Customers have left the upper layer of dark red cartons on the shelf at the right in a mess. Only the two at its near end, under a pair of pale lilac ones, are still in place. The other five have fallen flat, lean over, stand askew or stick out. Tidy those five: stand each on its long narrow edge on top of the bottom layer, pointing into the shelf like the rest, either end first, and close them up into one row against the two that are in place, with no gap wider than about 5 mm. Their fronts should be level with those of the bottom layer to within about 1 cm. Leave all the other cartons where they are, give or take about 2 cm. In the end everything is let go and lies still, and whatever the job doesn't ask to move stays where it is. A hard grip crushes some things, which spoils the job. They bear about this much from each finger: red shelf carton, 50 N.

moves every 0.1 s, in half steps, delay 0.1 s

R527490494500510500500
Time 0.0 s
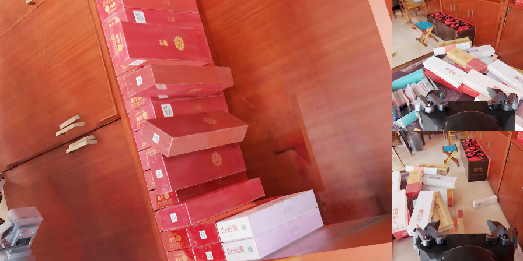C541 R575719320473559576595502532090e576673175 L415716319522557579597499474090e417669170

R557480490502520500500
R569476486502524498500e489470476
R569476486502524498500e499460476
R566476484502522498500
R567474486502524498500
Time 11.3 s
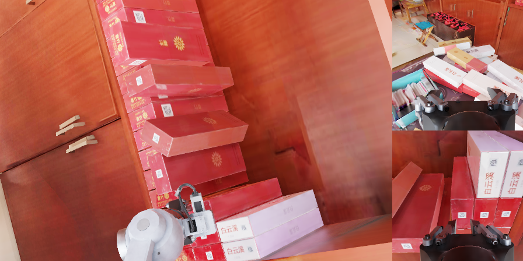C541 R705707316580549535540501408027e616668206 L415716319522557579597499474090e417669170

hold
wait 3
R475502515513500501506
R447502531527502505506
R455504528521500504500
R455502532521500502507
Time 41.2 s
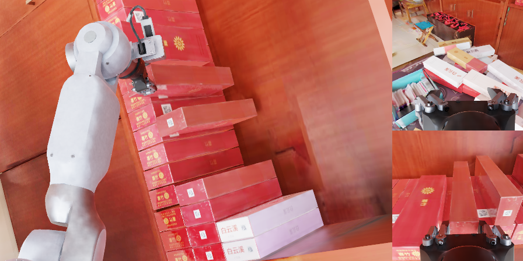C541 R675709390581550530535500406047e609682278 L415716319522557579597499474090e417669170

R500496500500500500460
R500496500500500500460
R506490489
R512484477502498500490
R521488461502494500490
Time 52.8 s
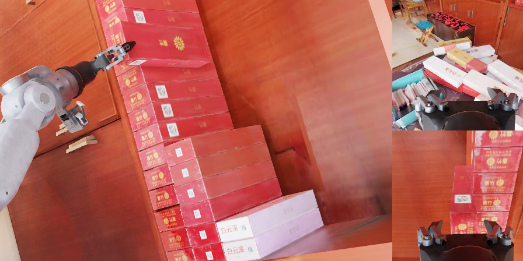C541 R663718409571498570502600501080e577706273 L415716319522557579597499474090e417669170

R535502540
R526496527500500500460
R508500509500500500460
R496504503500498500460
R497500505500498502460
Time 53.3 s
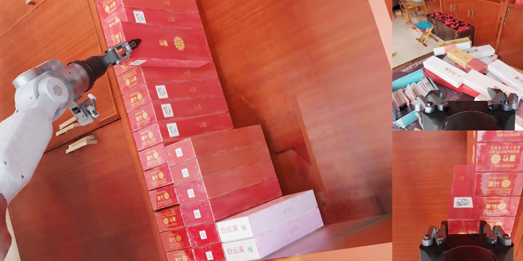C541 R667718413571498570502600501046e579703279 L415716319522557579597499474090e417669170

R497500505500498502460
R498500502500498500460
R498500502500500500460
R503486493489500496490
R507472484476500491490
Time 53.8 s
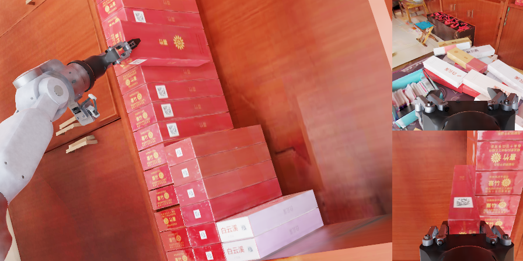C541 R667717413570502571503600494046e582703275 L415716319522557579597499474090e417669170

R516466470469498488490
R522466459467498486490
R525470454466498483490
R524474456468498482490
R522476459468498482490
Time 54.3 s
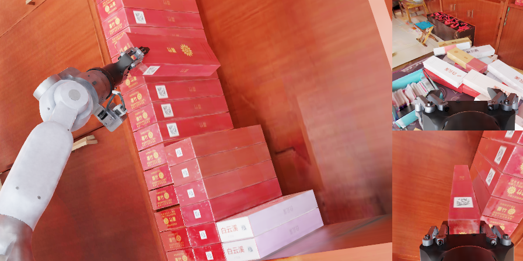C541 R673713402570517569515591462046e594700264 L415716319522557579597499474090e417669170

R522476459466498483490
R520478459466496483490
R522478459466496485490
R522480459466498483490
R524482458468498482490
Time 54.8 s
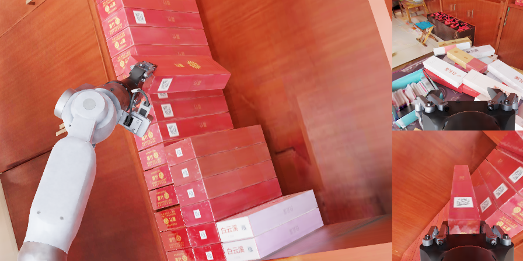C541 R678711392572528563526573437046e606693256 L415716319522557579597499474090e417669170

R521484461468498482490
R524484458466498483490
R523486461466498483490
R524488458466500483490e524474489
R523490461466500483490e520476490
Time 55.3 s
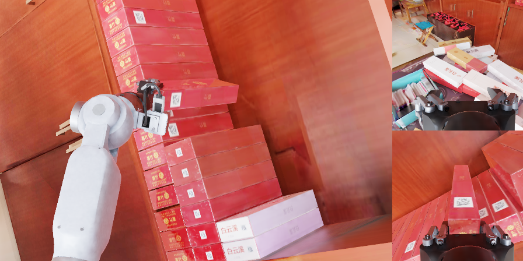C541 R684710379576538552536541416046e616684251 L415716319522557579597499474090e417669170

R524490458468500484490
R524492460470500486490
R518492470475498487490
R516492476479498488490
R510492488488500492490
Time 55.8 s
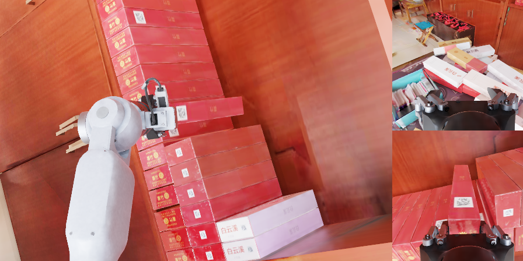C541 R689711371580542543540516410045e620678249 L415716319522557579597499474090e417669170

R508492490493500493490
R510492490491500494490
R512492487491500494490
R511490492493500495490
R509492492493500495490
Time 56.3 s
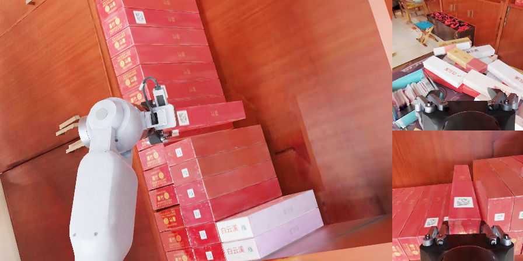C541 R690711368582542539540507409045e622676249 L415716319522557579597499474090e417669170

R509492492493500495490
R508492490493500493490
R509492492495500495490
R505492497
R504490501e496506503
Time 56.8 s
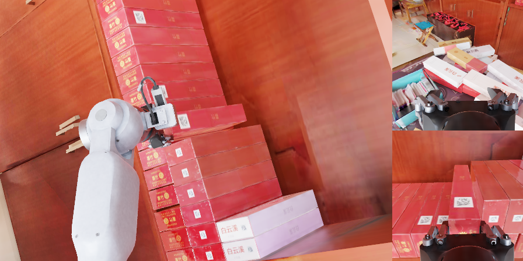C541 R691711365583542537541500409045e623675249 L415716319522557579597499474090e417669170

R504490501e496506503
R502490502
R503490504
R502492502
R502494502
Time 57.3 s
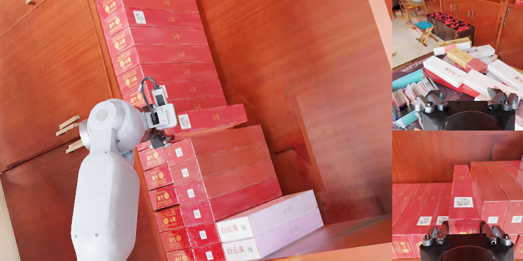C541 R691711365583542537541500409045e622675248 L415716319522557579597499474090e417669170

R502496502
hold
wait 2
R502502491
R505506483
R504508479
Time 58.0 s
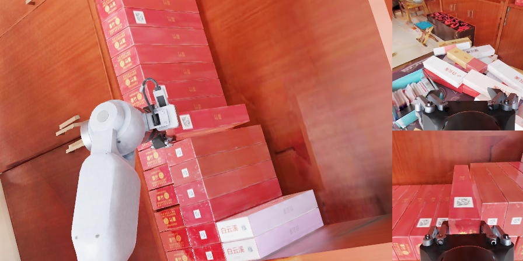C541 R692711364583542537541501409045e623675247 L415716319522557579597499474090e417669170

R505506483
R502504491498500500515
R501502496498500500515
R502502498498500500512
R498506498
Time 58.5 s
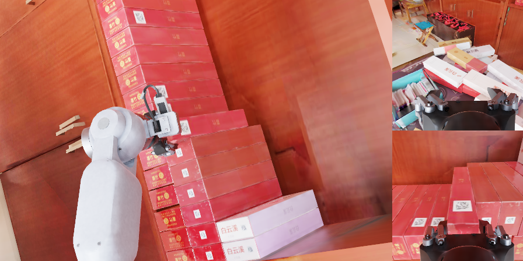C541 R693710362583541537541501409059e623674245 L415716319522557579597499474090e417669170

R497510496
R497510496
R497508496
R471508488
R442506477
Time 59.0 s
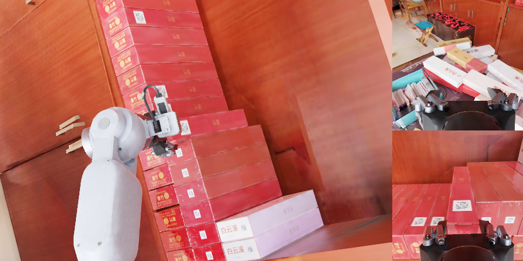C541 R691711361583542536540500408059e623675244 L415716319522557579597499474090e417669170

R455504489
R455502489502500500500e487518486
R443500479e482524481
R452506487
R484498501502500502468
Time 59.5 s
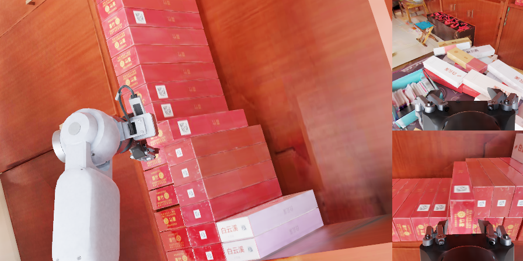C541 R678712357583542537540500409059e621678241 L415716319522557579597499474090e417669170

R501498504502502500468
R505500505500500500478
R509502504500500502494
R525498511
R538496517
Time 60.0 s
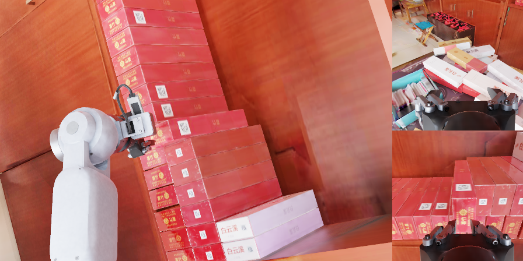C541 R680712358583542537540501408027e621678241 L415716319522557579597499474090e417669170

R542498516
R542500514
R542500514
R542498516e496504521
R535498513e495506517
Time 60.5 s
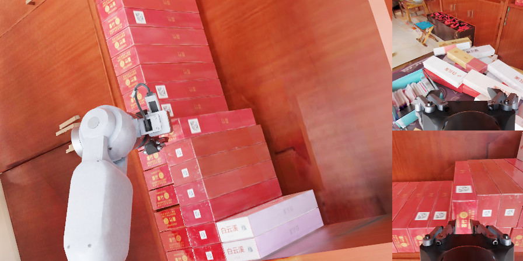C541 R691712363583542537540500409027e621677245 L415716319522557579597499474090e417669170

R526500509
R502496500
R482490491
R482492493
R476484491
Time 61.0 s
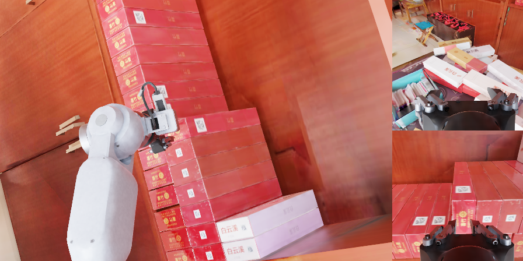C541 R691711363583542537540501408027e621678246 L415716319522557579597499474090e417669170

R464474485
R472478493
R490492500
hold
hold
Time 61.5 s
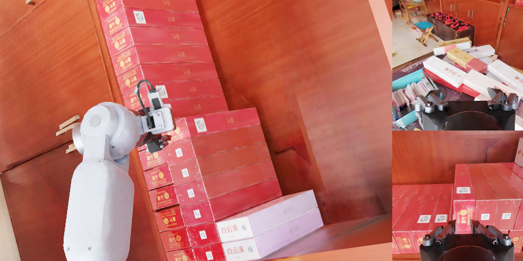C541 R686707361583542536540501408027e621677243 L415716319522557579597499474090e417669170

hold
R481478477497506505518
R462456455496510509518
R452438455500510510530
R451440453498510511521
R450442455498510511530
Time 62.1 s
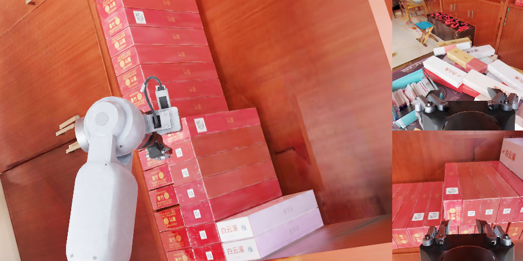C541 R678698350582550527531500405060e623673241 L415716319522557579597499474090e417669170

R450444453498512511521e583328485
R468466476501506506512e583328487
R495476487495500495500e536412497
R495510495
hold
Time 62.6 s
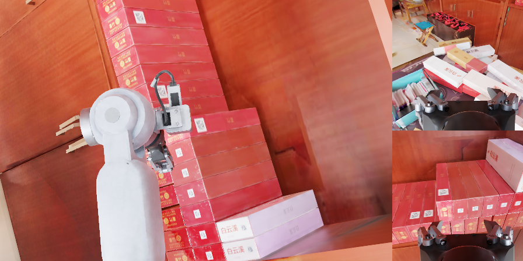C541 R672691344581554523527501404080e632655240 L415716319522557579597499474090e417669170

hold
hold
hold
hold
hold
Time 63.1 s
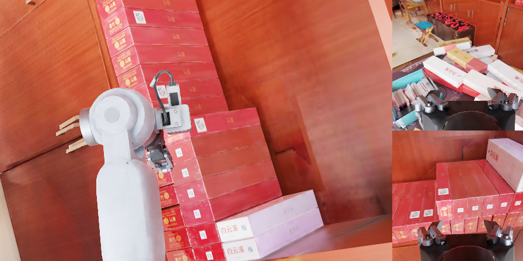C541 R672691344581554523527501404080e632655240 L415716319522557579597499474090e417669170

hold
hold
hold
hold
hold
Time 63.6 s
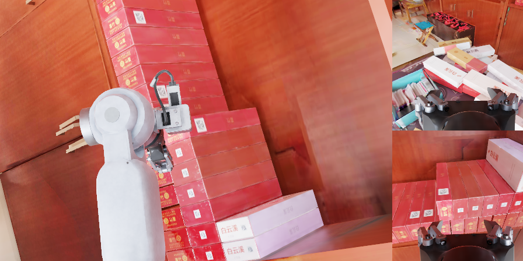C541 R672691344581554523527501404080e632655240 L415716319522557579597499474090e417669170

hold
hold
hold
hold
hold
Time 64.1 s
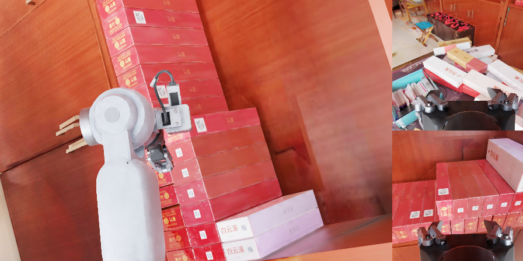C541 R672691344581554523527501404080e632655240 L415716319522557579597499474090e417669170

done
